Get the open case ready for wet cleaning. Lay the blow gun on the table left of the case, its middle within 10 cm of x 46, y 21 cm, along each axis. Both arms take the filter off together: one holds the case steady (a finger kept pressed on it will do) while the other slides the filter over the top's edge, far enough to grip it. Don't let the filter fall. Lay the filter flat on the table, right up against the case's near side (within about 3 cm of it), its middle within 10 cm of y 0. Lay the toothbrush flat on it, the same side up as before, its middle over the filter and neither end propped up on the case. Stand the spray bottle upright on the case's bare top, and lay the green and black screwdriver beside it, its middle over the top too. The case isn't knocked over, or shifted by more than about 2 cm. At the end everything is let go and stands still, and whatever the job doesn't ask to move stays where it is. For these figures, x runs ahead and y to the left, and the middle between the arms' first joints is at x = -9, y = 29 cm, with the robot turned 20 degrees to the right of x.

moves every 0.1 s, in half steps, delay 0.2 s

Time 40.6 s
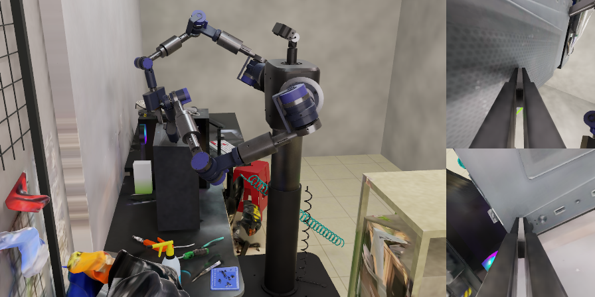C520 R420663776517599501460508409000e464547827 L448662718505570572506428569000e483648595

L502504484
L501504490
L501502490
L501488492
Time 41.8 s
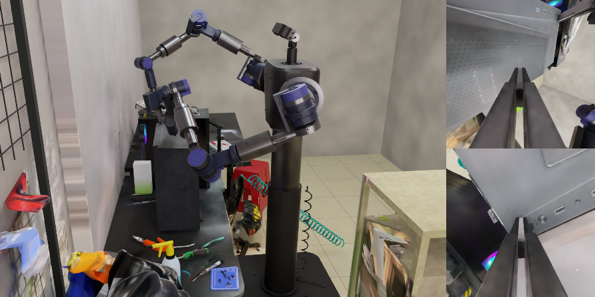C520 R420663776517599501460508409000e464547827 L448652713505570571506429570000e481645592

L509500493513506495500e517532494
L516500486523510490500e533560487
L517502472536512486500e554584483
L512504457546510485500e573600477
L502508438552504487500e587604475
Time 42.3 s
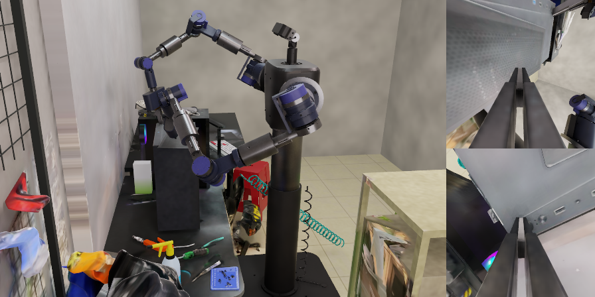C520 R420663776517599501460508409000e464547827 L451652709514557581506418557000e488655590

L492514421553498491500e599602476
L486522406549492493500e605592479
L482528400545486497500e603578480
L482530404538482498500e596562482
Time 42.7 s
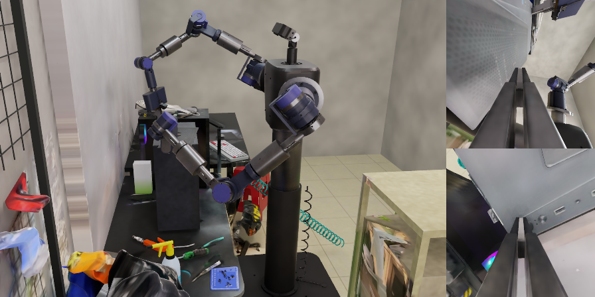C520 R420663776517599501460508409000e464547827 L450654693517521596502402521000e506675585

L486528420526484499500e576544486
L493520451516490500500e547524491
L498508480506494501500e521510496
L499502494
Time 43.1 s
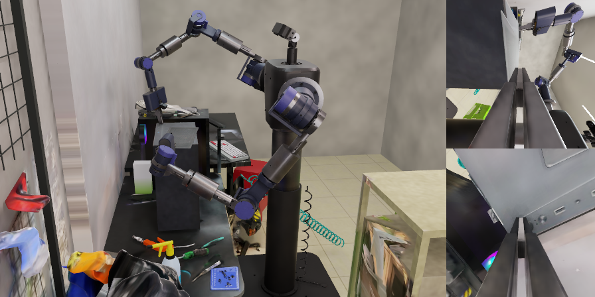C520 R420663776517599501460508409000e464547827 L447659677507500600500400500000e521685582

hold
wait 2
L500508502502500500516
L499516506502500500516
L499518512500500500526
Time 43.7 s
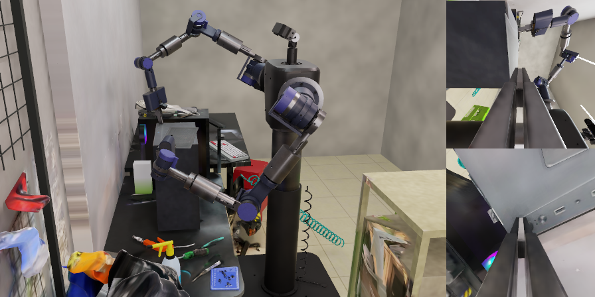C520 R420663776517599501460508409000e464547827 L447660677506500600501400500010e523686583

L498520516500500500520
L499512510
L501504514
L500500524
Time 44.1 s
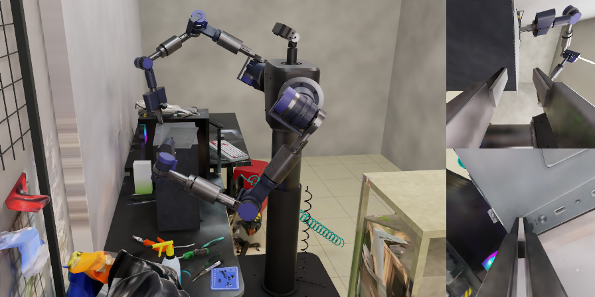C520 R420663776517599501460508409000e464547827 L447663680506499600500400499036e524687585

L501500528
L503500526
L501500526
L500502520
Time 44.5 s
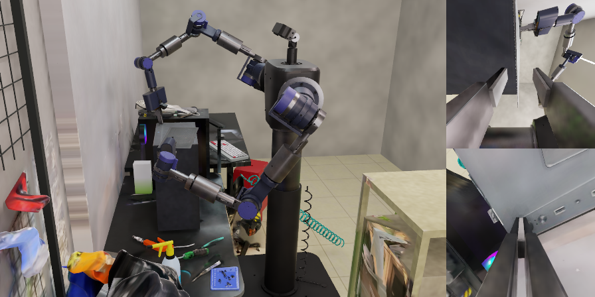C520 R420663776517599501460508409000e464547827 L447663686506499600500400499036e524687587

L500500516
L501500514
L501500506502500500463
L500500500500500500463
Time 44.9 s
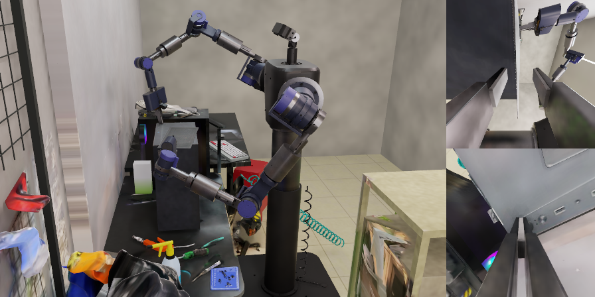C520 R420663776517599501460508409000e464547827 L447663689506499600500400499036e524687589

L498500500500500500483
hold
hold
hold
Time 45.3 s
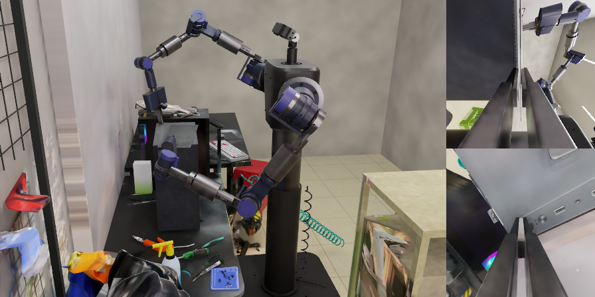C520 R420663776517599501460508409000e464547827 L447664689506500600500400500004e523687590

L500488500
L500476500
L500484500
R500476500 L500482500
R500450500 L500472500
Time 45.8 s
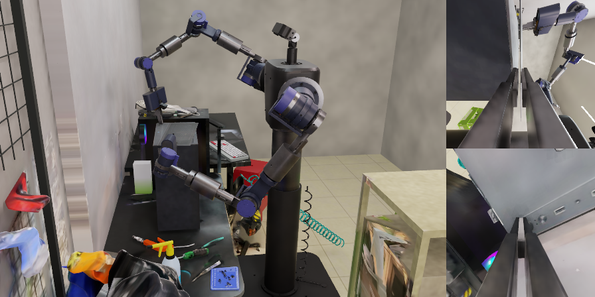C520 R420663776517599501460508409000e465546827 L447661689506499600500400499004e523686590

R498428524500500500540 L500454500
R495412548500500500540 L498440500
R495448532500500500529 L498464500
R497488508500500502507 L500492500
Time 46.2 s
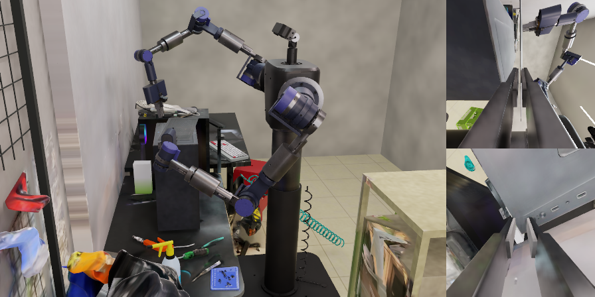C520 R420649781518598502460509409038e468543830 L447652689506499600500400499004e521685590

Re499506508
Re497506508
hold
hold
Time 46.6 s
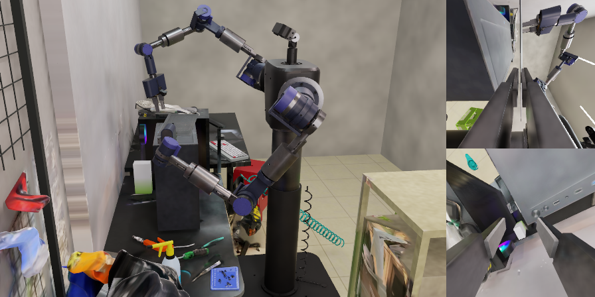C520 R420647782516599502460508409044e470541833 L447650689506499600501400499004e519685590

hold
hold
L556512544502506502497e529514513
L691518632508522505497e598542544
L796492675519532508497e650554570
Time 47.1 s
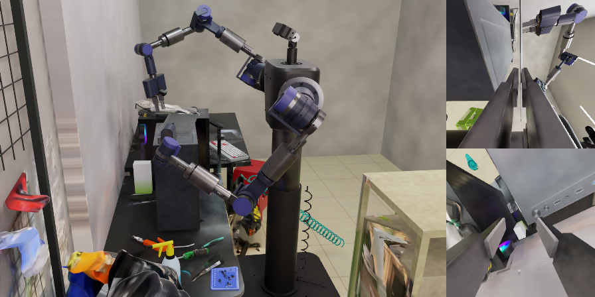C520 R420647782517599502460508409044e470541833 L451651693507499600501400499004e525687592

L683484597516518504497e598530544
L606476547512510499497e558512526
L561482528506506501497e533506515
L521494510
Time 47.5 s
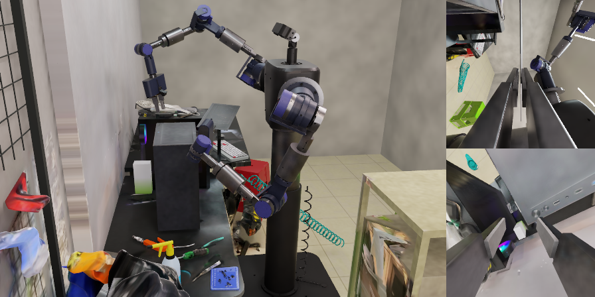C520 R420647782517599502460508409044e470541833 L496648718524488596504401487004e542693600

hold
hold
hold
L503560510495496493497e522506486
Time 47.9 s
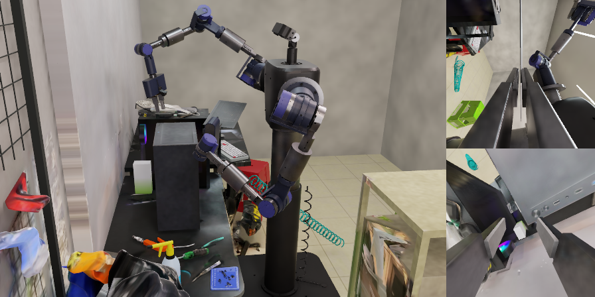C520 R420647782517599502460508409044e470541833 L497650719524489596503401488004e549694598

L523700529478492478497e565514452
L561808528465490468497e594514429
L575758510468492475497e580508442
L543614496485496488497e537502474
L508518499
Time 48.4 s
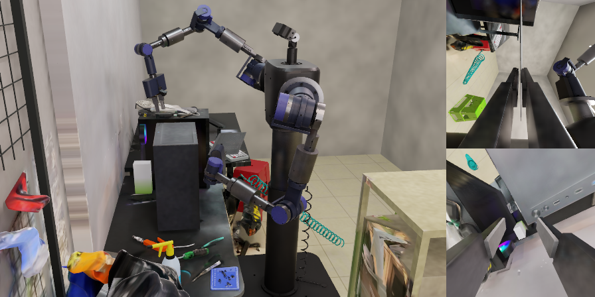C520 R420647782517599502460508409044e470541833 L507698723518505598487401507004e557696592

hold
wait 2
L474560495491490505497e512500503
L434696475470470515497e539502512
L433790445454460521497e561502516
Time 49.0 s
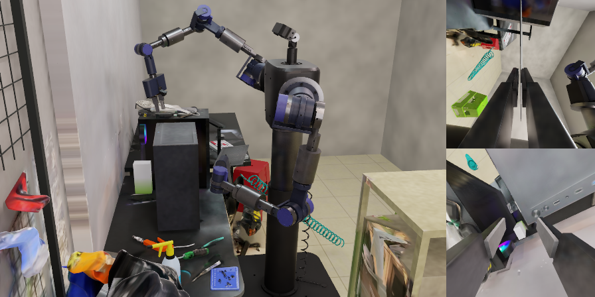C520 R420647782517599502460508409044e470541833 L503712722510512599490401513004e565696590

L470738439460472516497e551500513
L499598472483492504497e521500506
L500516496
hold
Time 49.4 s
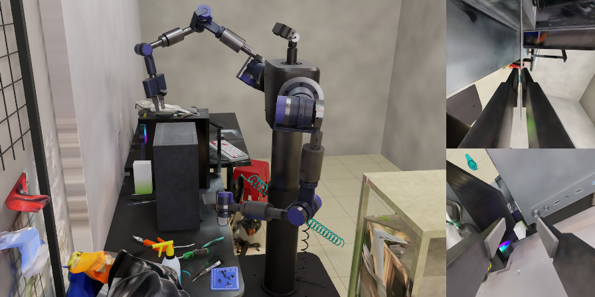C520 R420647782517599502460508409044e470541833 L497750713492533594495406533004e571696592

hold
hold
L494510499
L490520499498498502497
L492516499
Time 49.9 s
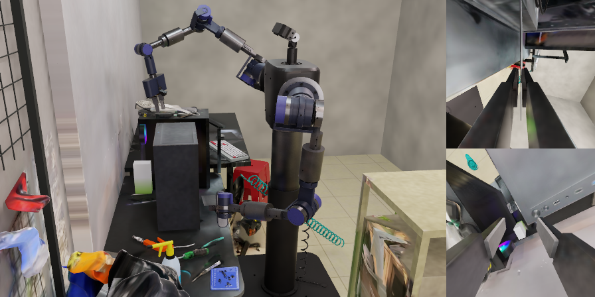C520 R420647782517599502460508409044e470541833 L496751713492533594496406533004e570696592

L494516501e481500492
L492522499e475500491
L494520497
L498514500
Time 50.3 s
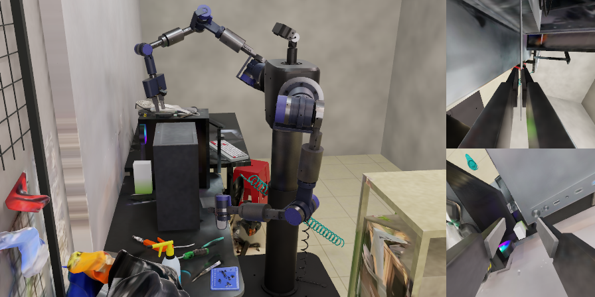C520 R420647782517599502460508409044e470541833 L494754713491533594496406533004e568696592

L500518504490500499528
L499526506480500498528
L500518504486502501514
L500518502486502501508e481498488
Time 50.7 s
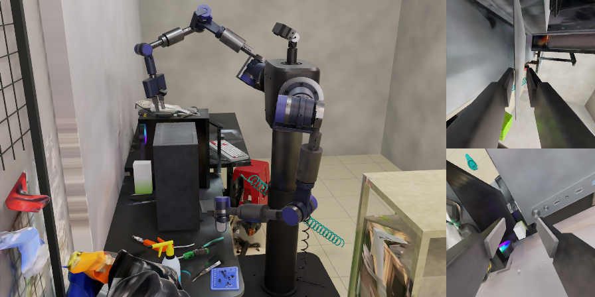C520 R420647782517599502460508409044e470541833 L494759714492540591494409540031e565696592

L498526500482500498508e479498490
L498520498488500501500
L500518498488500501500
L500526498482500498500
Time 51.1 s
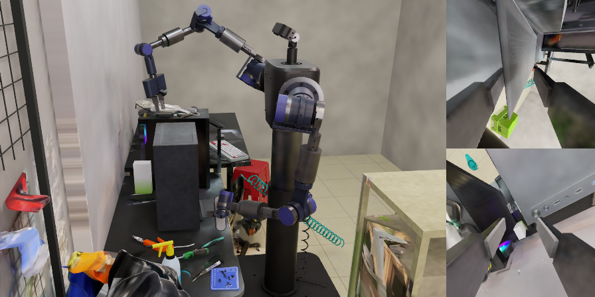C520 R420647782517599502460508409044e470541833 L494764713492551586493414550039e562696592

L500520498486500499500
L500518496488500499500
L501524492482500498500e486498501
L501520494484502500500e482498498
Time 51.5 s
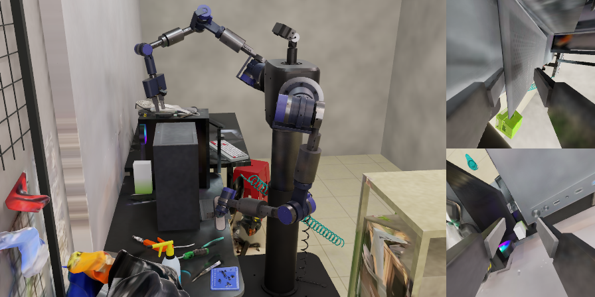C520 R420647782517599502460508409044e470541833 L494768713492559580492419558039e561696592

L502506484492502501500
L502496476494500499500
L505494474494500499500
L503492474494500499500
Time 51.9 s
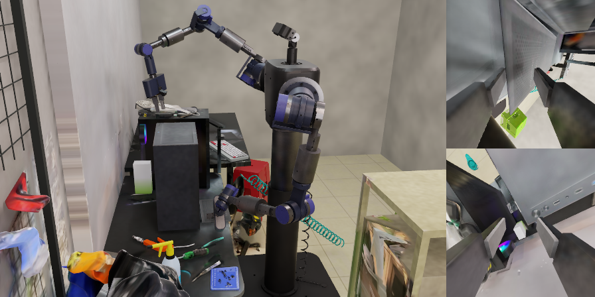C520 R420647782517599502460508409044e470541833 L494770710493566575492424565039e560696592

L503494474
L502496484498500500500
L503460470498500500492
L505420450498500500492
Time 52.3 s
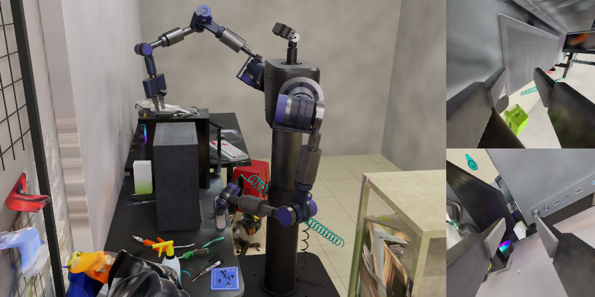C520 R420647782517599502460508409044e470541833 L495768705494568573492426567039e562696588

L505452466
L503494490
hold
hold
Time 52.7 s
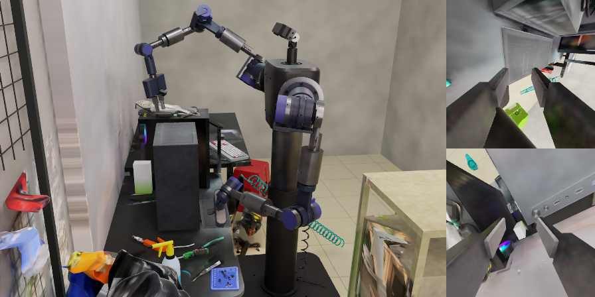C520 R420647782517599502460508409044e470541833 L495758699493568573492427568032e564695583

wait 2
L500502498500500498500e492500499
L499508494495498487500e472498497
L498518484489496475500e446496496
L491522471483494468500e424492492
L484524456476490463500e408486491
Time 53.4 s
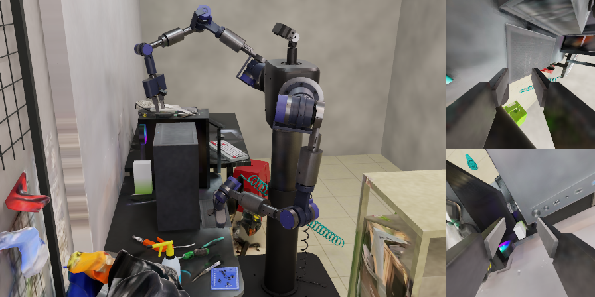C520 R420647782517599502460508409044e469541833 L495761697499572570483431571032e558695582

L476522441470486459500e397478489
L467514428466482460500e393472489
L458504417462478462500e397464489
L453494411461476466500e401460490
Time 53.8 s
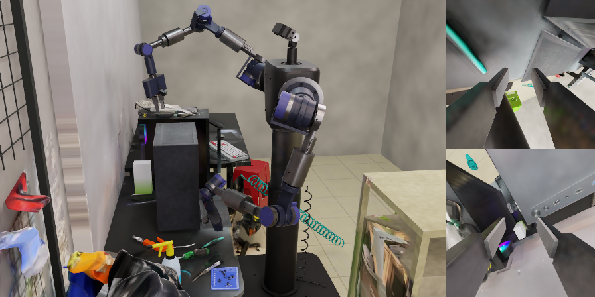C520 R420647782517599502460508409044e469541833 L491765685516583553456458579032e539691580

L455486415463476472500e413460489
L458482423468478479500e429462491
L466482440475484485500e446470492
L478488464485490490500e468480497
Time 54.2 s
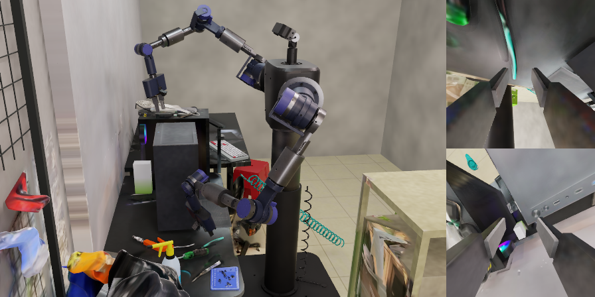C520 R420647782517599502460508409044e469541833 L483764667529590533436492576032e522683578

L491494489496496498500e488492499
hold
hold
hold
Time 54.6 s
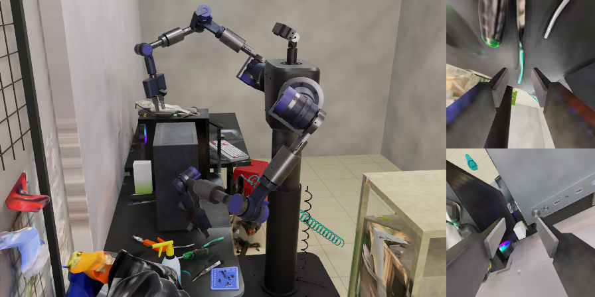C520 R420647782517599502460508409044e469541833 L480762662530591529433499574032e516680578

hold
L506508505
L511518511
L511522513498500498500
L510522515
L512520515
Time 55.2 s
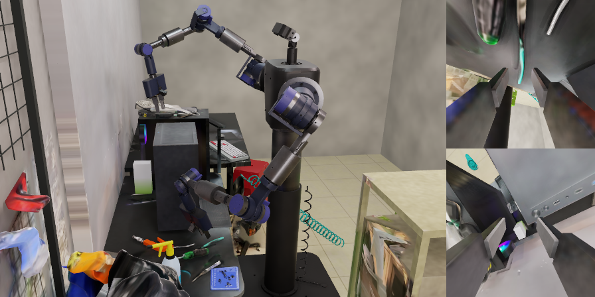C520 R420647782517599502460508409044e469541833 L482765664532591528432501573032e517681579

L509514511
L507516509
L509522509
L511524509
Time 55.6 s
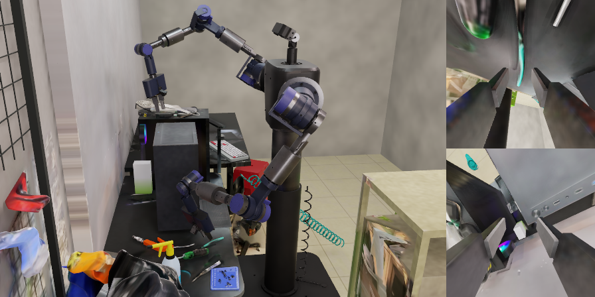C520 R420647782517599502460508409044e469541833 L484769666532591528432501573032e518682582

L511524509
L509522511
L507516507500502500500
L506512505
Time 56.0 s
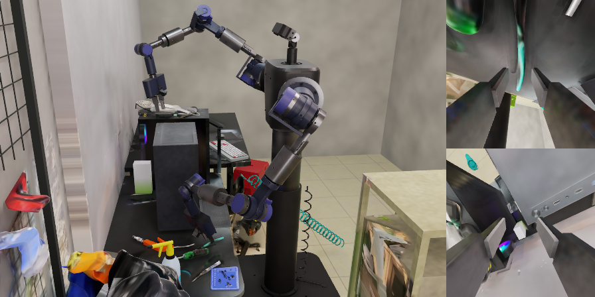C520 R420647782517599502460508409044e469541833 L486774668532591528432501573032e519683584

L504510504
L502506502
L502504502
L502502502500500500468
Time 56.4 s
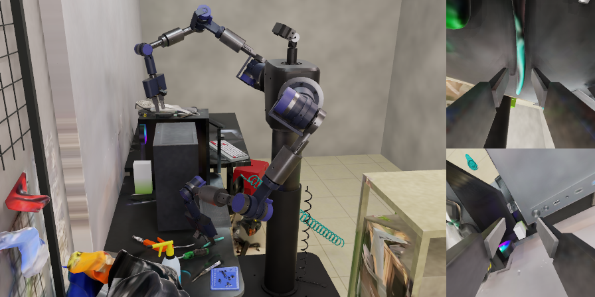C520 R420647782517599502460508409044e469541833 L487776669532591528433501574032e519683585

L500500500500500500468
L500500500500500500487
L500500500500500500487
L500500500500500500487
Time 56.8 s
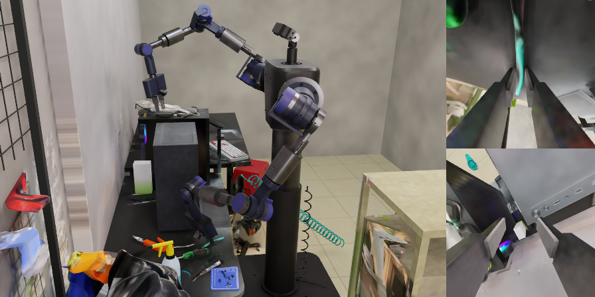C520 R420647782517599502460508409044e469541833 L487776669532591528433501574013e519683585

L500482500
L500462500
L500440500
L498424498
L498454498
L498490500
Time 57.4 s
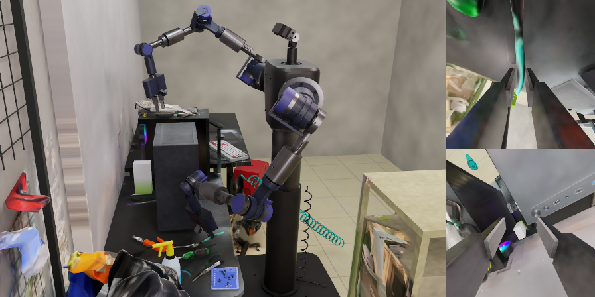C520 R420647782517599502460508409044e469541833 L487765670532591528433501574013e519682583

hold
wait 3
L510506517500496500490e509506511
L536516562500488500490e532522540
L567524611498478500490e559534574
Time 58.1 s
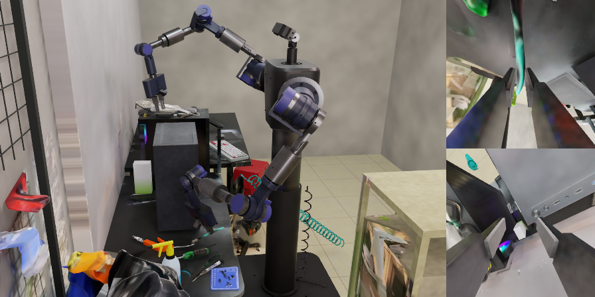C520 R420647782517599502460508409044e469541833 L487763670531591528432501573013e521683585

L587518646500472500490e579538595
L590504656504470500490e586532597
L577492635506474501490e578520582
L549488586504484500490e551510554
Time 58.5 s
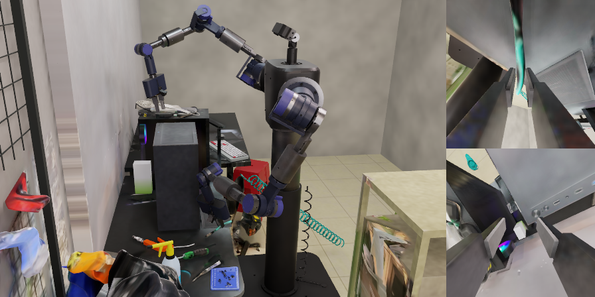C520 R420647782517599502460508409044e469541833 L503767699524591534418501557013e532689598

L521494532502494498490e520502520
L505498507
hold
hold
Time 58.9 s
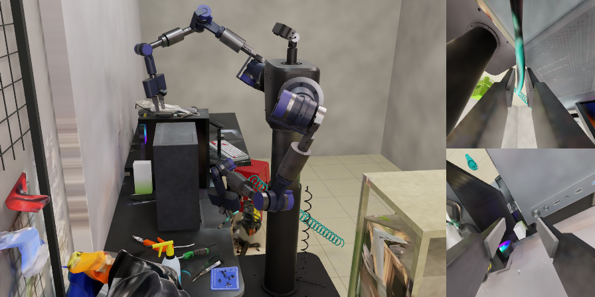C520 R420647782517599502460508409044e469541833 L510765710522590538414500551013e540691608

hold
L495502506500496500490e501500506
L484510522498484502490e502498520
L471516545496468502490e502494538
L461518562496458502490e505490553
L458516572498454502490e506486563
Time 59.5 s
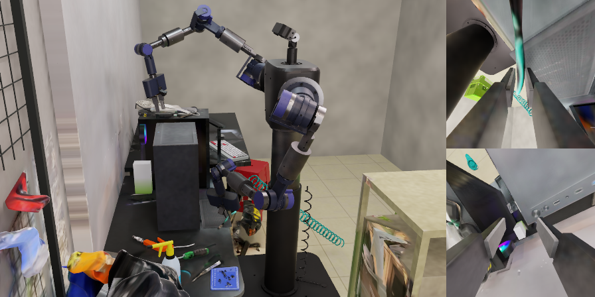C520 R420647782517599502460508409044e469541833 L506768714517591538408501539013e541690612

L460512576500454502490e507484565
L466508573502458500490e508482563
L473504566502464500490e508482555
L481500552502472502490e506484543
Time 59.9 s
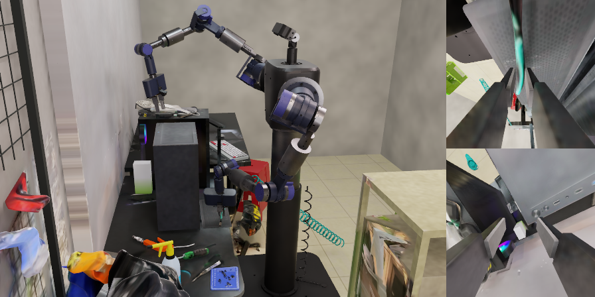C520 R420647782517599502460508409044e469541833 L498771730502591541400501504013e542687623

L491498533502484502490e503490524
L499500514e501496508
L500500504
hold
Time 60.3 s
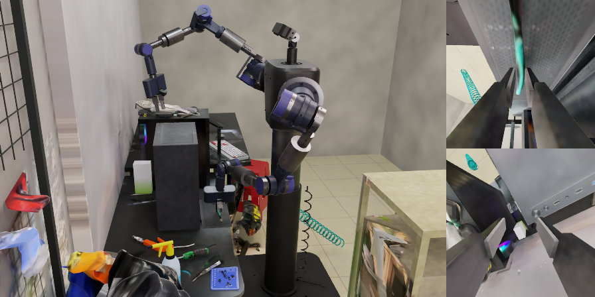C520 R420647782517599502460508409044e469541833 L495771737496591541401500490013e543685630

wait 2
L498508500
L498520500
L500518500
L500510500
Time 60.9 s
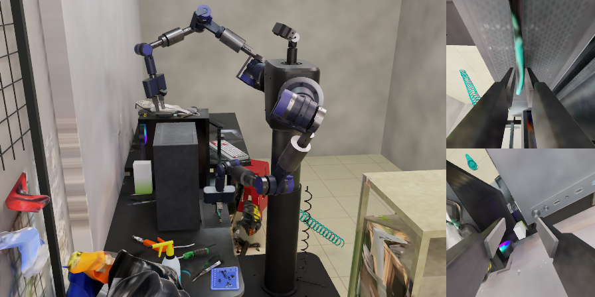C520 R420647782517599502460508409044e469541833 L494773737495591541401500490013e542685630

L500506500
L500506500
L500502500502500500514
L500500500500500500514
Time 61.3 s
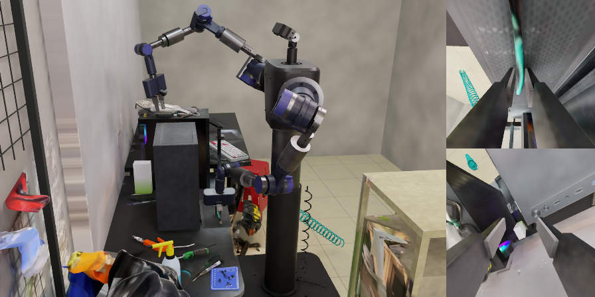C520 R420647782517599502460508409044e469541833 L494775737495591541401499490013e542684630

L500500500500500500505
hold
hold
hold
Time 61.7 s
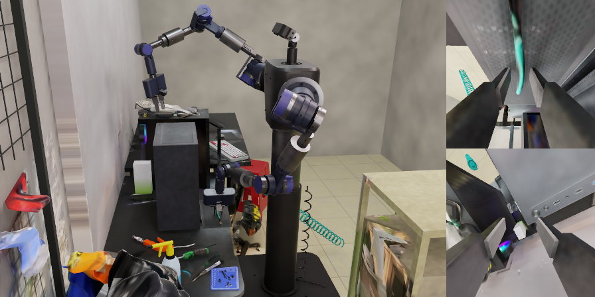C520 R420647782517599502460508409044e469541833 L494775737495591542401499490027e542685629

L501472488
L502446476
L510430457500500500531
L516416441500500500531
L510454461500500500514e531514477
L501494488e520504504
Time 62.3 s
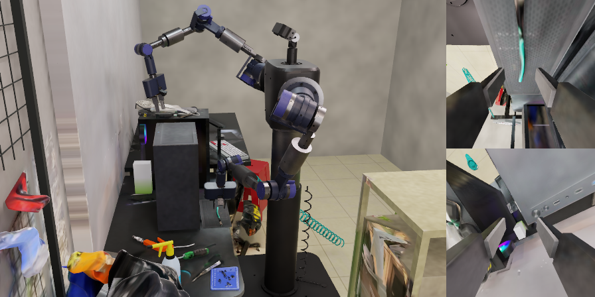C520 R420647782517599502460508409044e469541833 L497759729495590543400500490058e545688623

L502500500
hold
hold
hold
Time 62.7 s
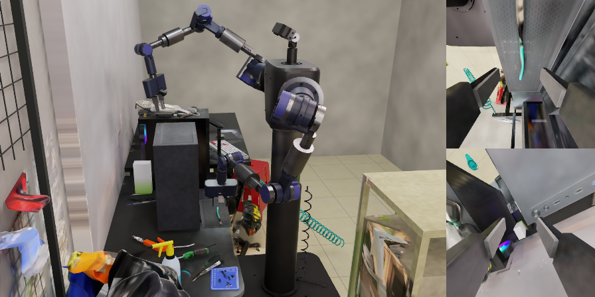C520 R420647782517599502460508409044e469541833 L496758728495590543401499490058e546690616

L501506454492514503500e485506470
L510516348471546511500e460514401
L528520270456568514500e445512352
L530514306465556508500e459502373
L515506413486522503500e484498444
L504500484
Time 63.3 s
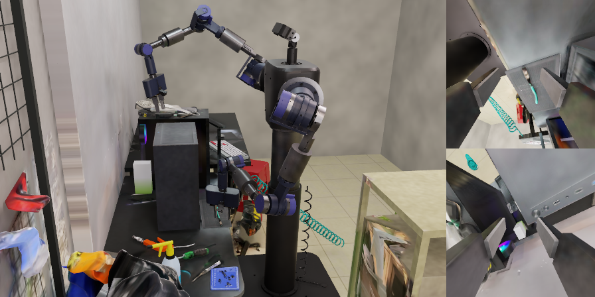C520 R420647782517599502460508409044e469541833 L501762689501598519405495531058e540692600

hold
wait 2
L484498478496504504500e489498489
L442486416487512511500e467488452
L392464340478520520500e442474403
